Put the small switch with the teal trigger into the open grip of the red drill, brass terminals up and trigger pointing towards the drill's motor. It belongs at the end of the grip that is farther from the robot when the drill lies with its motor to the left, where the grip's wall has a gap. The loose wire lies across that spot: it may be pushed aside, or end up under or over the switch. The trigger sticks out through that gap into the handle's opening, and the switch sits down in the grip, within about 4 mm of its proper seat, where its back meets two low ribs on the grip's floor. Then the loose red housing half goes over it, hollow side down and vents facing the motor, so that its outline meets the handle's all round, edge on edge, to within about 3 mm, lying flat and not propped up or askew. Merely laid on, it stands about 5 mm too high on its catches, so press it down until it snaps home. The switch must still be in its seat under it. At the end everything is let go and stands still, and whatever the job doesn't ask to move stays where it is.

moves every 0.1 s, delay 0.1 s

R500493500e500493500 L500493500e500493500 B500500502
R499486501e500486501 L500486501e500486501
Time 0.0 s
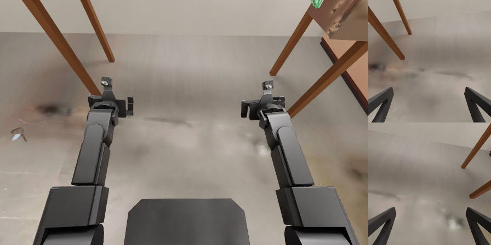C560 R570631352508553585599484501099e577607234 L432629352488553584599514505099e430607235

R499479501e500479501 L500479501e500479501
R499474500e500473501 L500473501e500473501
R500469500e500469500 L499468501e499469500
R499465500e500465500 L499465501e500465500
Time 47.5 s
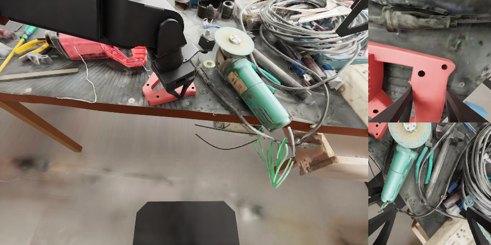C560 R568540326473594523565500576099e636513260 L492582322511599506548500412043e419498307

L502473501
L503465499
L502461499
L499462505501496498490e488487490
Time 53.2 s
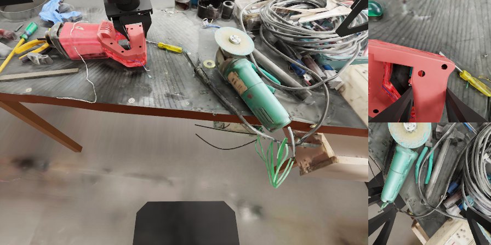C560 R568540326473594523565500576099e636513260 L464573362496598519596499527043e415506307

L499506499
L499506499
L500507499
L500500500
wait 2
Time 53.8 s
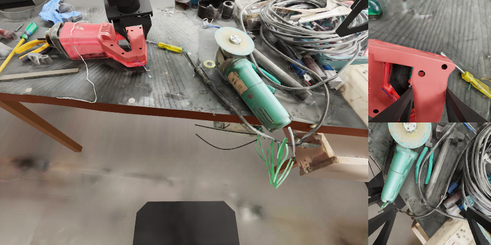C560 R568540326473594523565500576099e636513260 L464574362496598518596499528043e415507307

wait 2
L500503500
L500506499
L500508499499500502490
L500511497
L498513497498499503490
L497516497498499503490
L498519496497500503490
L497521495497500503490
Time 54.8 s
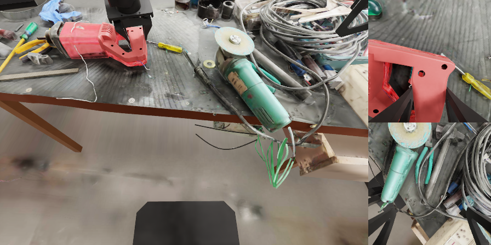C560 R568540326473594523565500576099e636513260 L464574362495598518596500528043e415507308

L497523494497500503490
L497524493497500503490
L497527492496500502490
L497529492496500502490
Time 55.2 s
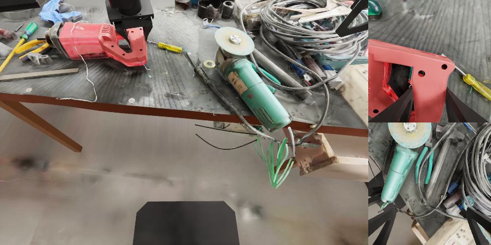C560 R568540326473594523565500576099e636513260 L464575362494598519596501528043e416508308

L496532491496500502490
L500500500500500500490
L500500500
hold
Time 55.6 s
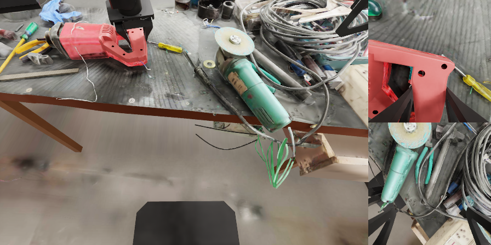C560 R568540326473594523565500576099e636513260 L464575362494598519596500529043e416508308

hold
hold
hold
hold
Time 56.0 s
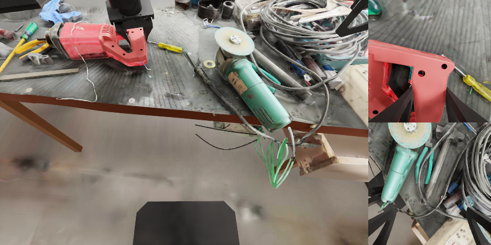C560 R568540326473594523565500576099e636513260 L464575362494598519596500529043e416508308

hold
L500501500500500500516
L500501500500500500516
L500501500500500500515
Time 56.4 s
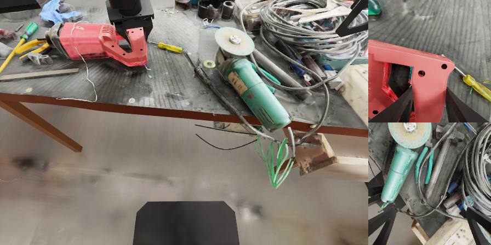C560 R568540326473594523565500576099e636513260 L464575362494598519596500529049e416508308

L501501499
L501501498
L501501499
L501501499
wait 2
L501496499
L501491499
L500483500
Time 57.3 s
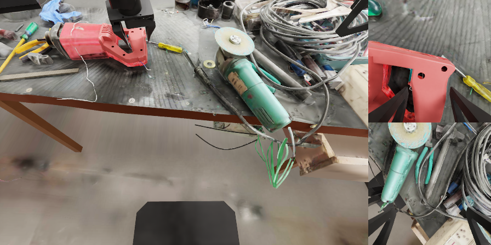C560 R568540326473594523565500576099e636513260 L464575362494598519596500529058e416508308

L500477502
L500469503
L500466501
L493465499
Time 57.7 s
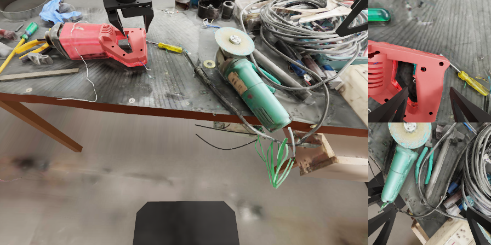C560 R568540326473594523565500576099e636513260 L463568363494598519596500529058e416502307

L487466498
L476476495
L464484494
L462491493
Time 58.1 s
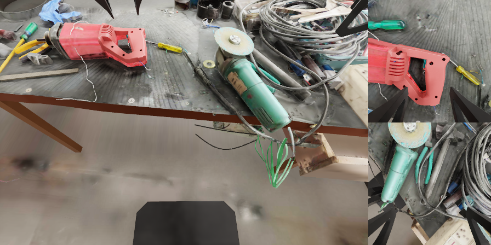C560 R568540326473594523565500576099e636513260 L458557362494598520596500528058e412494303

L464490493
L467488493
L468488494
L477491496
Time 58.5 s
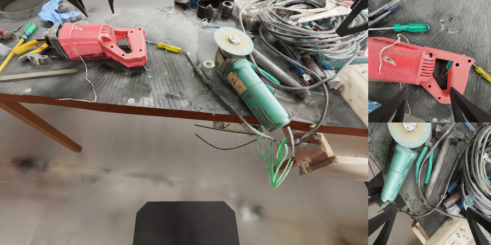C560 R568540326473594523565500576099e636513260 L444555360495598518596500529058e403492296

L483493496
L485492496
L483491496
L484492497
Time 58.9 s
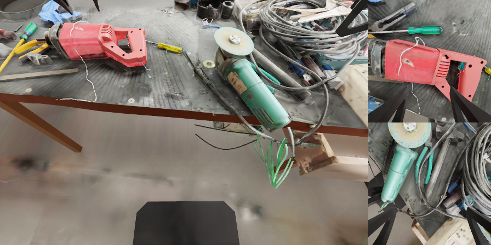C560 R568540326473594523565500576099e636513260 L437553359494598518596500529058e398491292

L488494497
L491494497
L491494497
L492494498
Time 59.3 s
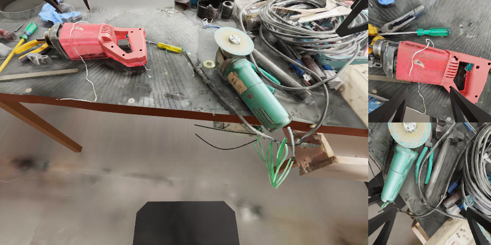C560 R568540326473594523565500576099e636513260 L432552358494598518596500529058e395490290

L492494498
L492494498
L494494498
L497495499
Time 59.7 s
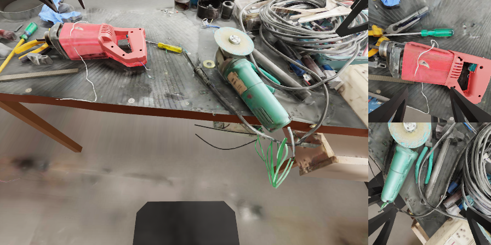C560 R568540326473594523565500576099e636513260 L430552358494598518596500529058e394490288

L499496499
L500496499
L500496499
L499496499
L500497499
L500498499
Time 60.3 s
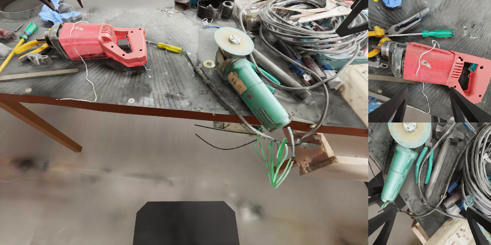C560 R568540326473594523565500576099e636513260 L429551358494598519596500529058e394489288

hold
hold
hold
hold
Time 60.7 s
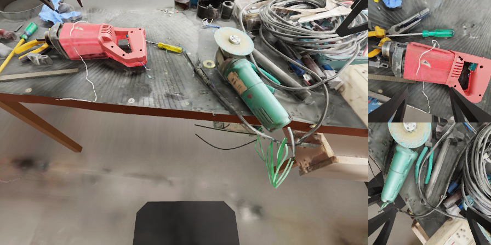C560 R568540326473594523565500576099e636513260 L429551358494598519596501528058e394489288

hold
hold
hold
hold
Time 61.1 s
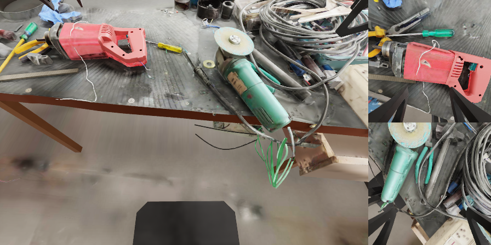C560 R568540326473594523565500576099e636513260 L429551358494598519596501528058e393489288

hold
hold
hold
hold
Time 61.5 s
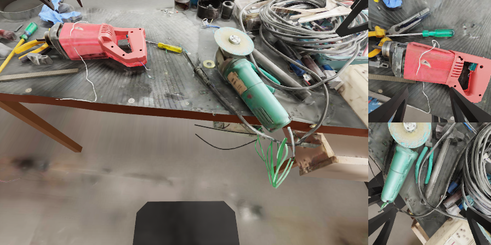C560 R568540326473594523565500576099e636513260 L429551358494598519596501528058e393489288

hold
hold
hold
hold
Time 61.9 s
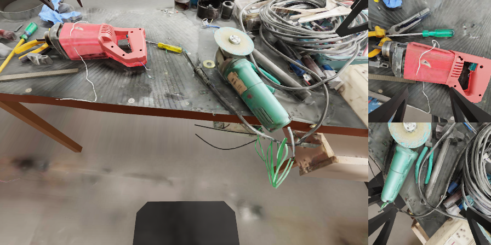C560 R568540326473594523565500576099e636513260 L429551358494598519596501528058e393489288

done
